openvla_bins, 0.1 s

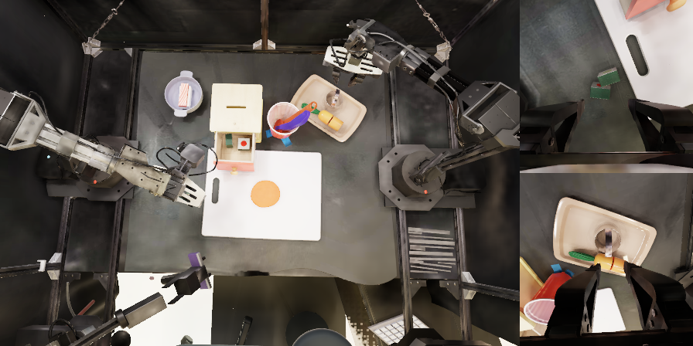R 240 -262 942, 0 20 98, 96 27 -6, 29. L -212 52 918, 1 12 99, 88 46 -7, 53. Camera 1019, -1 -20 -98

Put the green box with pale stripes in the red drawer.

128 128 128 128 128 128 129 123 133 131 125 129 132 239
